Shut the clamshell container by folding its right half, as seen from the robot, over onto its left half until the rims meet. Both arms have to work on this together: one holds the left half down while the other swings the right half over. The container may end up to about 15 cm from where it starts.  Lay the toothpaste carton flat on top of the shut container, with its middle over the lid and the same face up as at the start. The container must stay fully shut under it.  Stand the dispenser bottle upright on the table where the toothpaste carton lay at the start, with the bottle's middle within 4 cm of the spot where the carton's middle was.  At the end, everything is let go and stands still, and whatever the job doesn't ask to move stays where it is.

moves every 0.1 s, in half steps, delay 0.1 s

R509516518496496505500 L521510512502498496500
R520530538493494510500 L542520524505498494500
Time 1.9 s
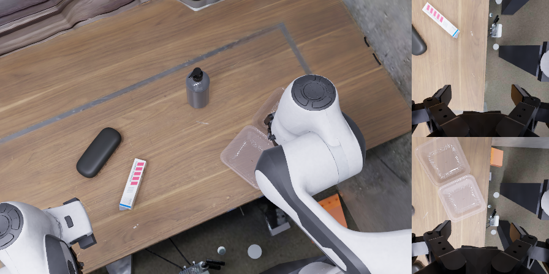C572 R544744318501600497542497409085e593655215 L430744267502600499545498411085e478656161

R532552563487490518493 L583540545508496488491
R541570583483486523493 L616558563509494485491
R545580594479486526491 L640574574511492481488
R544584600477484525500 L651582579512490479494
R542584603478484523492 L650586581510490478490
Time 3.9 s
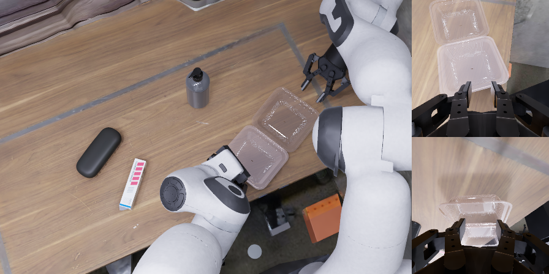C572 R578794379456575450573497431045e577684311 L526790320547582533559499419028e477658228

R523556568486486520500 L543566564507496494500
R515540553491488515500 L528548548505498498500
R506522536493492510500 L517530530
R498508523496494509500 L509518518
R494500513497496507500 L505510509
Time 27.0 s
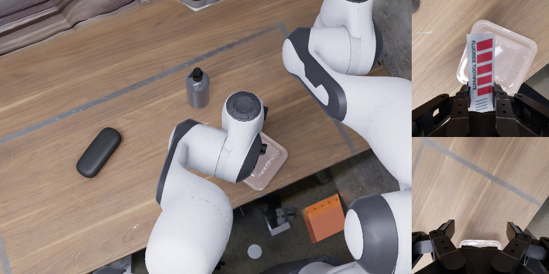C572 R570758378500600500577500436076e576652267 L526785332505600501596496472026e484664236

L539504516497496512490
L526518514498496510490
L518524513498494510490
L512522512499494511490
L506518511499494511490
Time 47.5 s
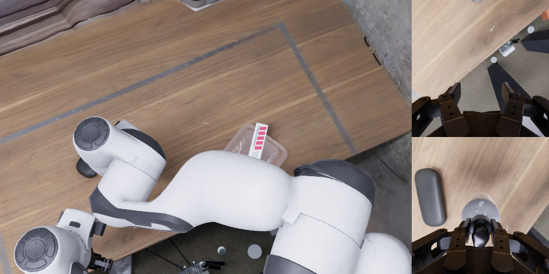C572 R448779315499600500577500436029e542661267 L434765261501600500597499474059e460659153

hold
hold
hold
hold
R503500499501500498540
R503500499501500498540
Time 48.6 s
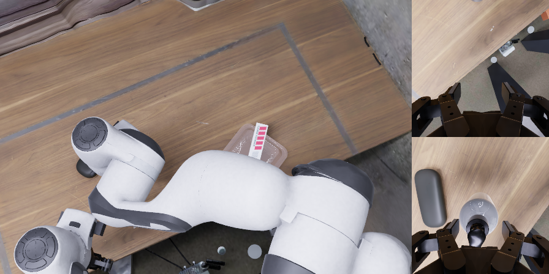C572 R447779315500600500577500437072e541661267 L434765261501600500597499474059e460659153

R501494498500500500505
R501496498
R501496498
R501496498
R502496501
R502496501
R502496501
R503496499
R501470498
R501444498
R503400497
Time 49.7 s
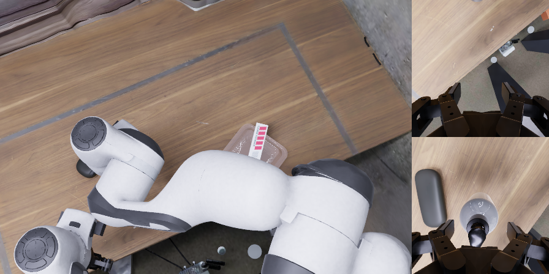C572 R447778315501600500577499436077e543660266 L434765261501600500597499474059e460659153

R510366493
R531348481
R551344466
R546390466
R537438468
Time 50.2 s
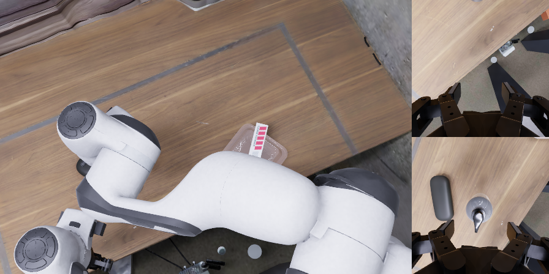C572 R450753315502600502577500436077e549656262 L434765261501600500597499474059e460659153

R525480474494498504500
R517506477494498504500
R514512480494498504500
R510508483494498504500
R505504485496498505500
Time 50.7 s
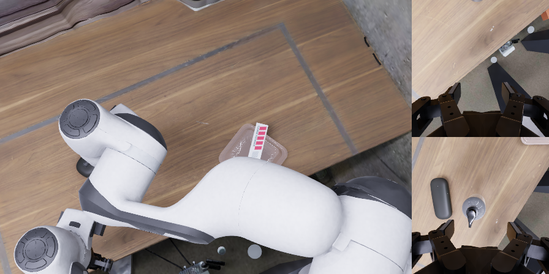C572 R453751314502600502577500436077e553654259 L434765261501600500597499474059e460659153

R504500486496498505500
R504500486496498505500
R504500486496498505500
R504500486496498505500
R504500486496498505500
R503500488496498505500
R504498491497496505500
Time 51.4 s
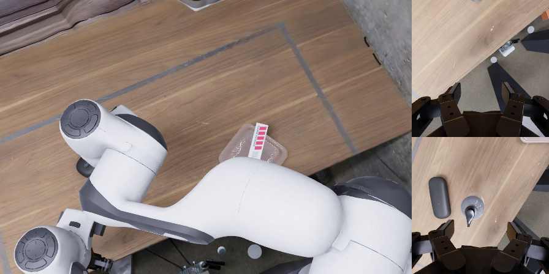C572 R452751313502600500577499436077e553654259 L434765261501600500597499474059e460659153

R504496495
R503496499
hold
hold
hold
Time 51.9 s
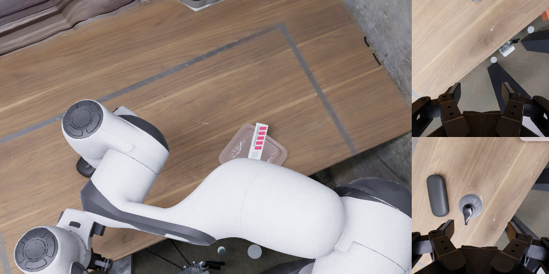C572 R453751312502600500577499436077e554654258 L434765261501600500597499474059e460659153

hold
hold
hold
hold
hold
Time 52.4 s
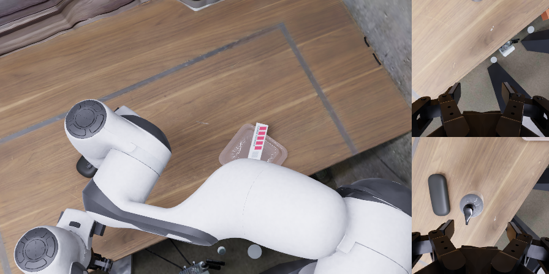C572 R453751312500600500578500437077e554653258 L434765261501600500597499474059e460659153

hold
hold
hold
hold
hold
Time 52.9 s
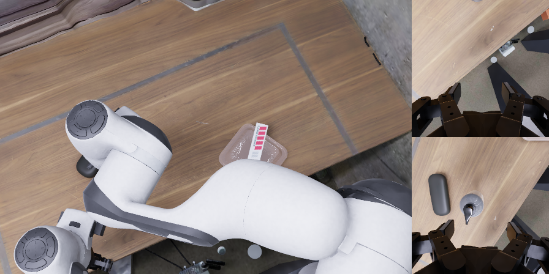C572 R453751312500600500578500437077e555653258 L434765261501600500597499474059e460659153

hold
hold
hold
hold
hold
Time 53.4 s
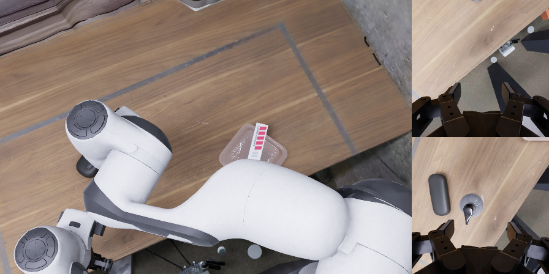C572 R453751312500600500578500437077e555653258 L434765261501600500597499474059e460659153

done
